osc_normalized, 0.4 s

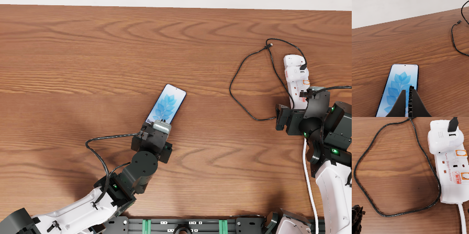R 325 -310 133, 76 6 -64, 3 -100 -6, 90. L 271 59 136, 90 -33 -29, -36 -93 -7, 0. Camera 29 37 898, 33 -2 -94, 1 -100 2

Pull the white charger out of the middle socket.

[0.124, -0.092, -0.026, -0.009, 0.174, 0.000, -1.00, 0.050, -0.272, -0.037, 0.075, 0.034, -0.144, 1.00]
